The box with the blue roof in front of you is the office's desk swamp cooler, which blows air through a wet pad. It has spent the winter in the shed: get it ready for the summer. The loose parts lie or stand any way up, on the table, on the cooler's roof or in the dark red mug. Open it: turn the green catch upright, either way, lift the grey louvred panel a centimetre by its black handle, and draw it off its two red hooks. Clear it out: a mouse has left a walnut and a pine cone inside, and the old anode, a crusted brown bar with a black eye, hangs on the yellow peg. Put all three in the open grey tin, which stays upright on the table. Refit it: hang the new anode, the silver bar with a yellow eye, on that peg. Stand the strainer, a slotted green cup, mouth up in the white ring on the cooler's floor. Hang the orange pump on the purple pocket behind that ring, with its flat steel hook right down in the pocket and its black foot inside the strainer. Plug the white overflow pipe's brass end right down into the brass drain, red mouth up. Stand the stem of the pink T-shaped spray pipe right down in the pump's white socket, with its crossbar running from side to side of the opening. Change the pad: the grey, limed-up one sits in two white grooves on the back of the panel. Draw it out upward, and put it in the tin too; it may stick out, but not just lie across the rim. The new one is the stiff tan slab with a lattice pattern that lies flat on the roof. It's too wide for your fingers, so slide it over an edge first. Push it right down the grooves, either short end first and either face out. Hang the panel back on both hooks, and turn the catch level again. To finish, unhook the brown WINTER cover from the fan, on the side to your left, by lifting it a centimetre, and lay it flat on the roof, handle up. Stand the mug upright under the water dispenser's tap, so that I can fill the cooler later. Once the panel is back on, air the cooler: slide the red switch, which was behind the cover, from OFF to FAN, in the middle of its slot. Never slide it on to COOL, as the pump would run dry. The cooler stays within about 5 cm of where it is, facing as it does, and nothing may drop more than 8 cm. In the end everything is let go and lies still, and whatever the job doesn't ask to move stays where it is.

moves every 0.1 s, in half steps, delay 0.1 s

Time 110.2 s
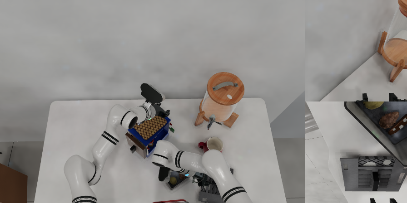C564 R559799305566574488517500599029e547711300 L508767377541579546574500433044e444709295

L498534496
L498532496
L488520487
L477510474
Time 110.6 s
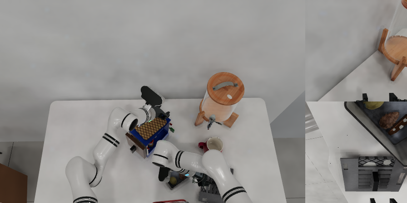C564 R559799305566574488517500599029e547711300 L508772376541579546574500433044e443712293

L464506466
L456508463
L467508476
L469512477
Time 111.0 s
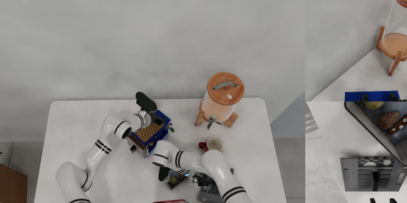C564 R559799305566574488517500598029e547711300 L502772370542578546574500433044e435716290

L473508475
L471508473
L476510481
L480508484
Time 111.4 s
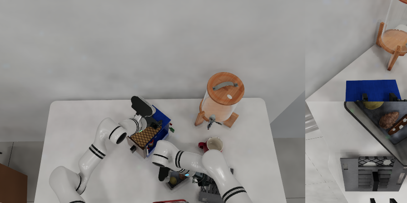C564 R559799305566574488517500598029e547711300 L499772366542578546574500433044e431717288

L482508484
L482510484
L482510484
L480510484
